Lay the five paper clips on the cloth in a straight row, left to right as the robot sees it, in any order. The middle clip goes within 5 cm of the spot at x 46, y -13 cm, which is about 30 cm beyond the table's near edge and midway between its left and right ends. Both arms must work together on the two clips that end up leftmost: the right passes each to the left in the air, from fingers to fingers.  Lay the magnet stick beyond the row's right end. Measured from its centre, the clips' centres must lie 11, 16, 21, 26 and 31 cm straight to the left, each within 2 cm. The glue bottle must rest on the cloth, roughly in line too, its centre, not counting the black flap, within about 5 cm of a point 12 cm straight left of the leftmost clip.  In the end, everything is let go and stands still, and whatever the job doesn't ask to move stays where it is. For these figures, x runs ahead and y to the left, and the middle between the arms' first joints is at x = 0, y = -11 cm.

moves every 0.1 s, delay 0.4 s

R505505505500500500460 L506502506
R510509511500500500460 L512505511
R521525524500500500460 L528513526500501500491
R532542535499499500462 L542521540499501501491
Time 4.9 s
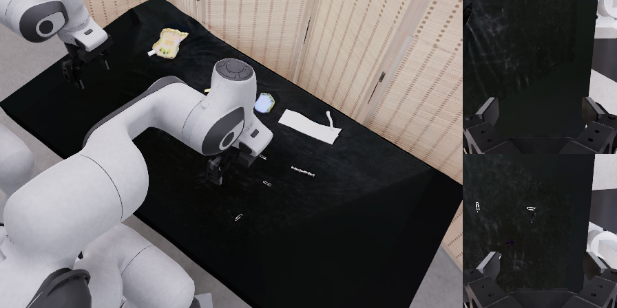C558 R496714369496600496439495421085e429625277 L400711445499600499439499420085e328626352

R539559542498499501478 L555530551498503501492
R544571545497498502487 L563538557496505502500
R545577545497498502500 L566545558496506502500
R546580543497498501500 L566550557496508502500
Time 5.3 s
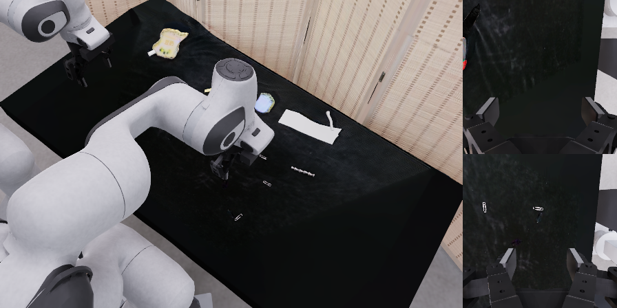C558 R498715373499600499439498420048e431624280 L402711448500600502439502421080e330625355

R544582540497498501500 L563554555496508501500
R541582537498497500500 L560557553497509501500
R536582532498497500500 L555562549497508501500
R532581528499497500500 L551566545498508500500
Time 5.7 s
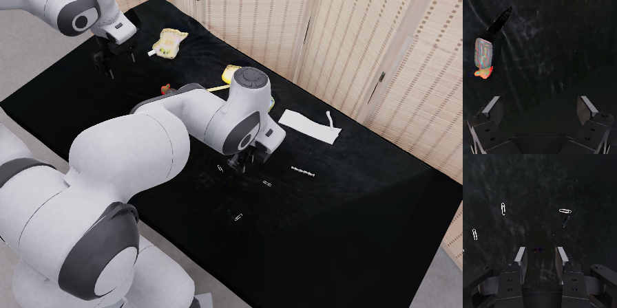C558 R510735386499600501440500420030e447618301 L420721465500600503436502424076e347619376

R525573520499497500500 L542571537498508500500
R520565515 L535575530498508500500
R515549509 L525569521498506500500
R511535505 L519561514499504500500
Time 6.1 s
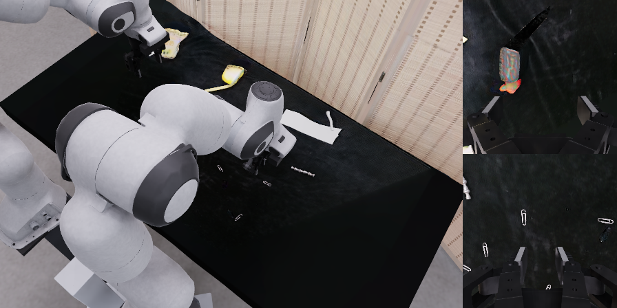C558 R518755395500600501441501419030e462620320 L434735477500600502431501428076e363620395

R509522503 L513544509
R507515501 L509530505
R507512500 L506516503
R506512500 L505507502
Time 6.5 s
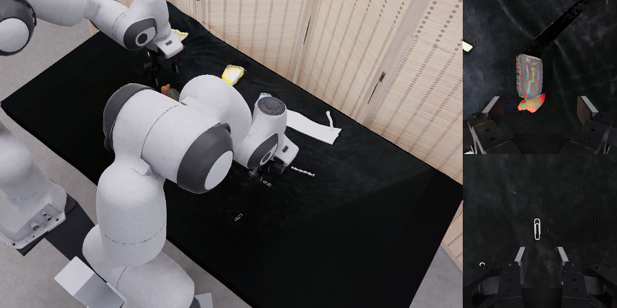C558 R522772399500600500442500419030e473627334 L442755485500600500426500432076e376627410

R506514499 L504503502
R506515499 L504503502
R506515499 L504503501
R506515499 L503504500
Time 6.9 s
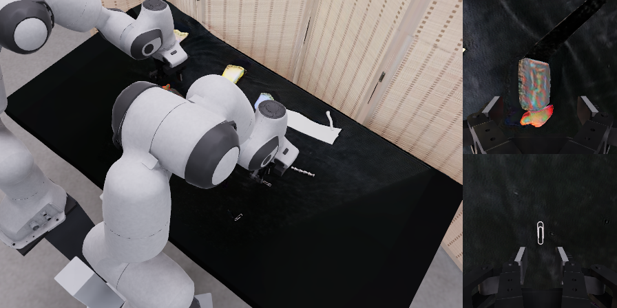C558 R522775400500600500442500419030e475629337 L444764486500600500426500433076e381632416

R506514500 L502504500
R506514500 L501504501
R506513500 L500503502
R506513500 L500501502
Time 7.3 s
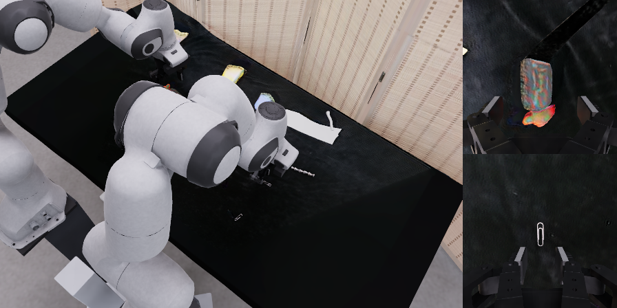C558 R522777400500600500442500419030e475629338 L445764487500600500426500433076e381632416

R506513500
R506513500
R505512500
R505511500
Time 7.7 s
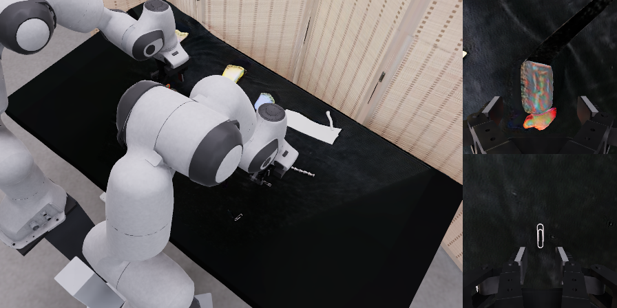C558 R522778400500600500442500419030e476630339 L445765487500600500425500434076e382632416

R505510500
R505509500
R505509500
R505508500
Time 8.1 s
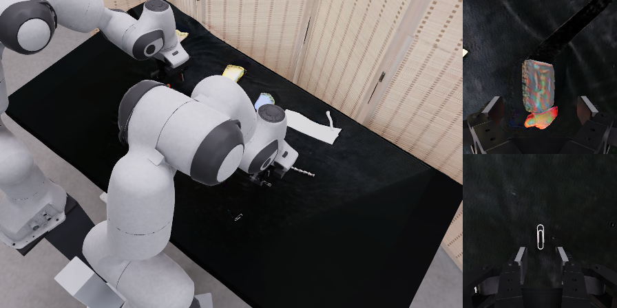C558 R522779400500600500442500419030e477630340 L445765487500600500425500434076e382633417

R504507500
R503504500
R501501500
hold
R501501500500500499470 L500504500
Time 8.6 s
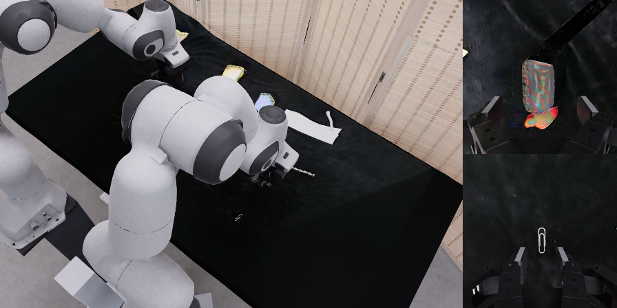C558 R523781400500600500442500418030e478631340 L445765487500600500425500434076e382633417

R501502500500500499470 L502508500
R501501499500500500471 L502520500
R500502499500500500486 L503532501
R499502498499500500493 L503538501
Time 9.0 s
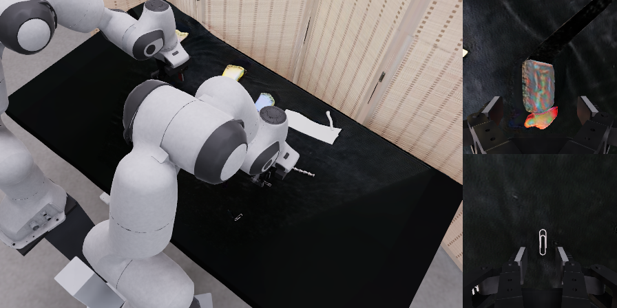C558 R524781400500600500443500418029e478632341 L445765487500600500425500434076e382633417

R498502498499500500493 L503540501
R498496498499500500493 L503532502
R497490499 L503523503
R492475501501501502493 L504514504
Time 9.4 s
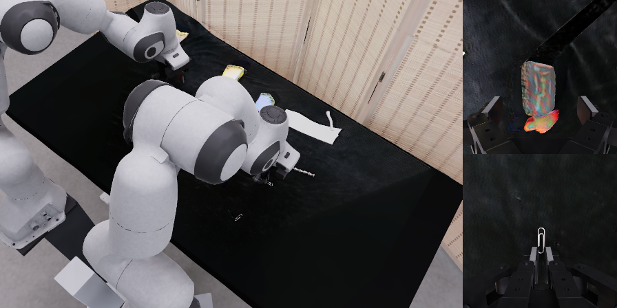C558 R524781400500600500443500418007e478632341 L445770487500600500425500434076e384635418

R487460503502501505493 L504509504
R476446508507501512493 L504506503
R465435511513502519493 L503505503
R456432514518501525493 L503505503500500500460
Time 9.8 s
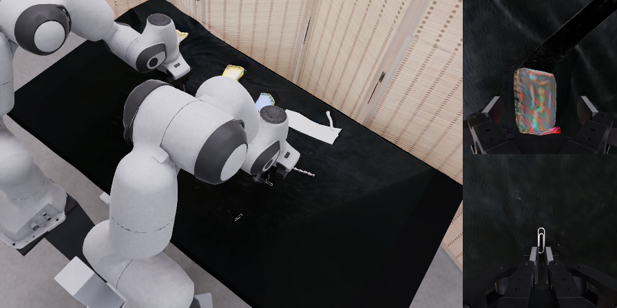C558 R524781400500600500443500418007e478631340 L445778486500600500425500434076e386638422

R452433513521501529493 L503505503500500500460
R448439514523501531493 L503505502500500500460
R446445517523501531493 L503505502500500500460
R444450520524501531493 L503505502500500500460
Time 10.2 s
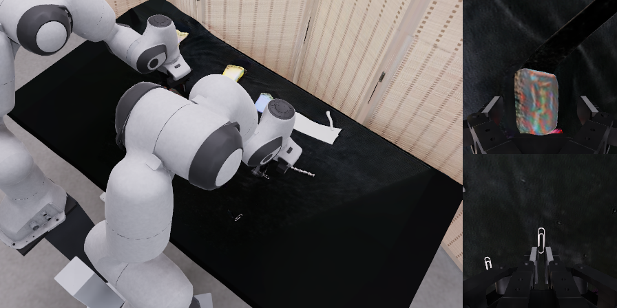C558 R520772404489599507442500418007e476628336 L445779486500600500425500434075e387639422

R443452523524501532493 L502505501500500500460
R441454525525501532493 L501498500500500500460
R442455526525501532493 L500491498500500500460
R442458527525501532493 L494479487500506500490
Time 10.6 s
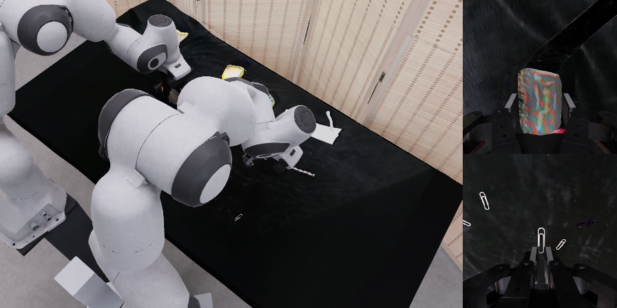C558 R508758408460587529441499419007e472624328 L446779487500600500425500434043e387639422

R441464527525501532493 L488466475500511500490
R442470527523501530493 L478463458500524500490
R444475527521501528493 L467463442500533501490
R451479525516501521493 L460475433500540501490
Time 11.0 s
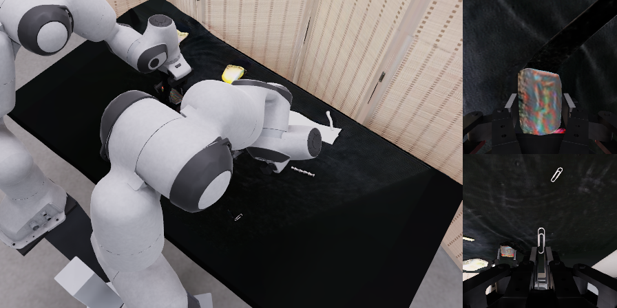C558 R493747415437561547440500420007e473624327 L446779487500600500425500434043e387638422

R458481522512501515493 L456488433501543501490
R469483518508501509493 L460502446501539501490
R476482514506501506493 L466512459502534501490
R484482510504501504493 L476513475502523500490
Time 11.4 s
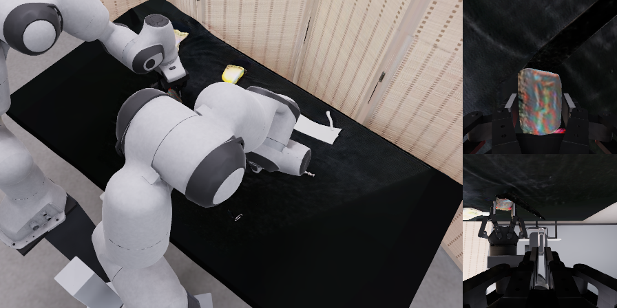C558 R476741424423528558440499420007e478627331 L443773476501600499409500458043e382633416

R488483507504501503493 L484510486502513500490
R490484506504501503493 L489504493501507500490
R490484505504501502493 L492500497501504500490
R490485505504501502493 L494499498501503500490
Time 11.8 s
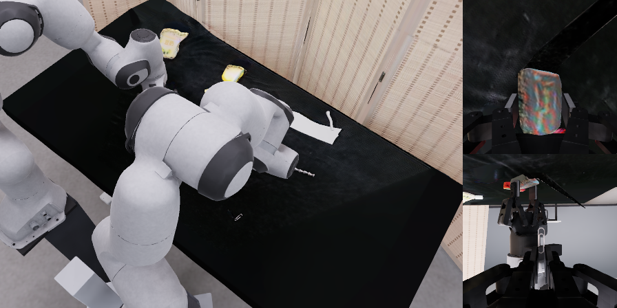C558 R471740427422521559440499420007e480629333 L435775464500600499401500489043e378628411

R490485505504501502493 L494498498
R490487503503501502493 L494498498
R492490501 L494498498
R495493498 L494498498
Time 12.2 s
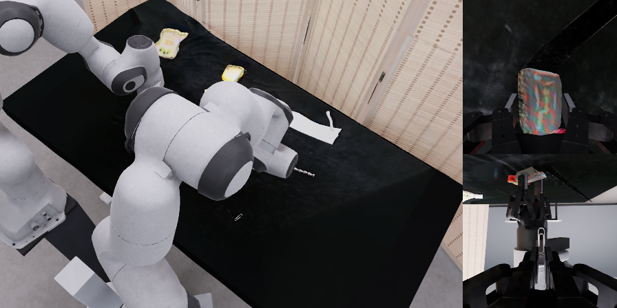C558 R471740428422521559440499420007e480629333 L434778462500600499400500496043e378628411

R497496497 L495498498
R499497496 L496497498
R500498497 L498496498
R500499498 L499496498
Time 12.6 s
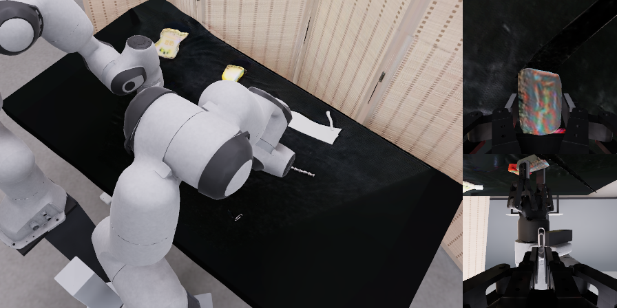C558 R469737430422516560439500421007e480629334 L433778462500600499400500497043e378628412

L500496499
L500496499
R502502500 L499498500
R502502501 L499499499
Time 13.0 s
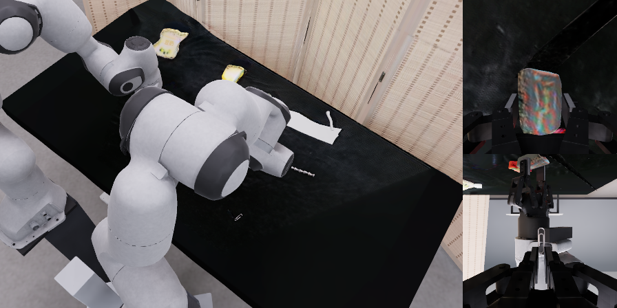C558 R468736429422517560439500421007e478628333 L432778461500600499400500498043e377628412

R502502501
R502502501
R502502501
R502502501
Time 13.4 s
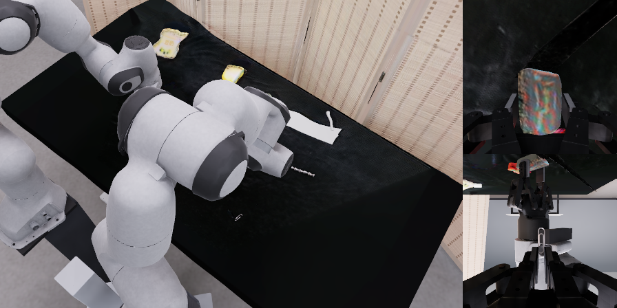C558 R468736429422517560439500421007e478628332 L432777461501600500400501498043e376628411

R501502501
R501502501
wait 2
L501502500
L501504500
L501506500
L501508500
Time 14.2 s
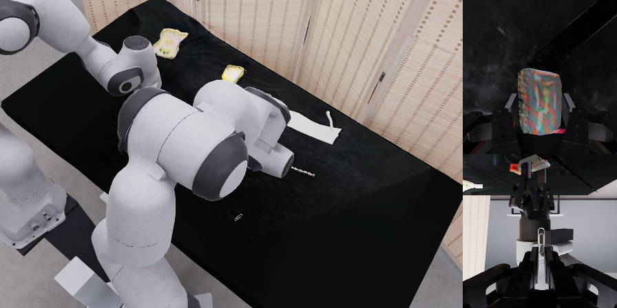C558 R468736428422517561439500421007e478628332 L432777461501600500400501498043e376628411

L501510500
L501511501
L502511501500500500533
L502510502500500500533
L503507502500500500533
L503504503501500500526
L503497503501500500513
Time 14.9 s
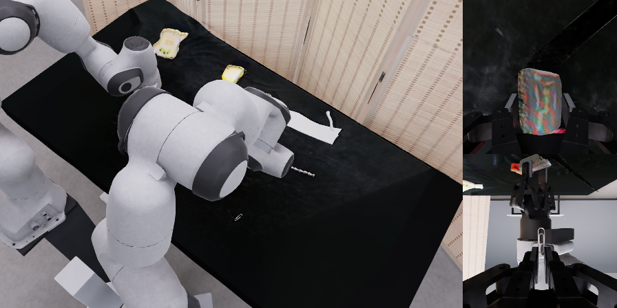C558 R468736428422517561439500421007e478628332 L431778461500600500400500498043e376628411

L503491503
L503487503
L503485502
L503478500
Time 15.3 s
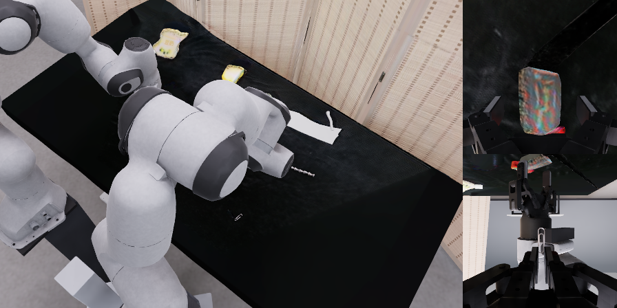C558 R468736428422517561439500421007e478628332 L431778461500600500400500497076e376628411

L503473498
L505467495498500499460
L507464493497499498460
L509463490491496495460
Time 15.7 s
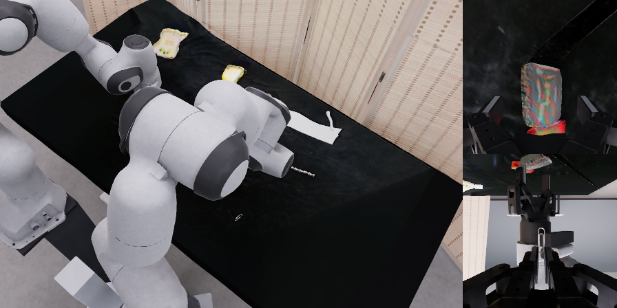C558 R468736429422517561439500421007e478628333 L432775462500600501400500497076e375626409

L511464488485493492468
L513466487477489487483
L516468489472486484494
L519470489468484481500
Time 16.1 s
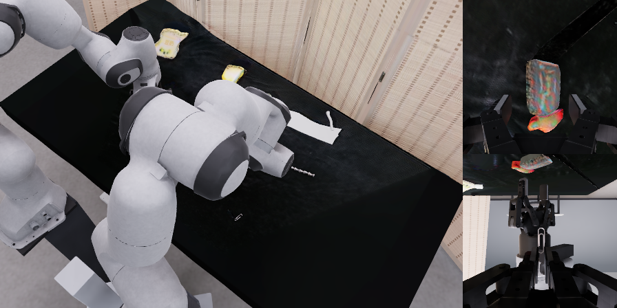C558 R468736429422517561439500421007e478628333 L433767461500600500400500496052e372624404

L523473488467483480500
L527476487467483479500
L530479486467482479500
L532483486466482478500
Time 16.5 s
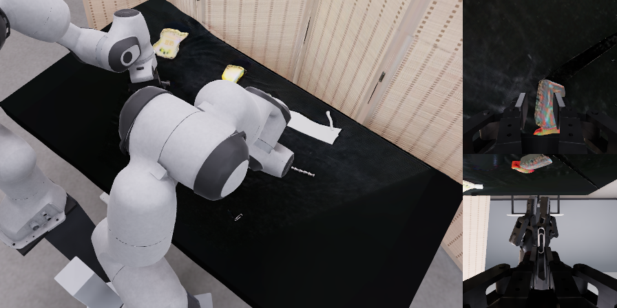C558 R468736429422517561439500421007e478628333 L435757455511597479402507481028e368621400

L533487487466481478500
L534491488466481478500
L535493489466481478500
L535494489467481478500
